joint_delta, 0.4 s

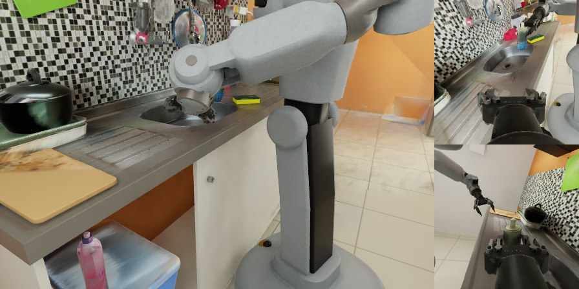R joints -47 61 -17 122 12 -19 -48, 259 172 150, -7 97 -24, 95 13 28, 49. L joints 154 -78 -97 -112 -39 -32 70, 99 437 90, 75 -45 -49, -63 -71 -30, 88. Camera -511 885 304, 69 -62 -37, -67 -74 0

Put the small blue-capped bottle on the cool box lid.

R529577443470455484495457 L508542462448501533507501
